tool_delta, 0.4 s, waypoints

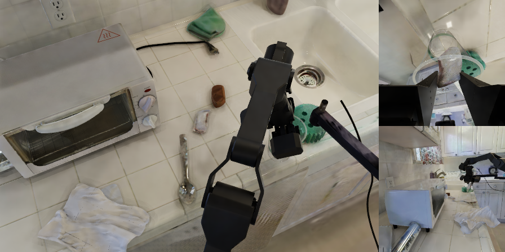R 223 707 466, 45 89 6, -1 -6 100, 31. Camera 808, -2 82 57, 100 2 0

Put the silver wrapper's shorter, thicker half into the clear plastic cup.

R501500501501500501511
